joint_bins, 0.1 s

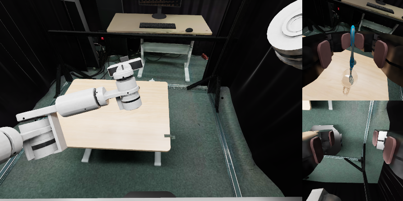R joints 7 106 -58 101 -120 -147 75, 253 -505 456, 0 2 -100, -3 -100 -2, 101. L joints -138 -97 165 -80 16 90 -91, 826 136 291, 87 13 -48, 22 -97 14, 16. Torso joints 200. Base. Camera 63 -2 795, 67 -1 -74, -1 -100 1

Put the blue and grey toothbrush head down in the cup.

128 128 128 128 128 128 128 255 131 133 126 127 132 113 140 40 128 128 128 128
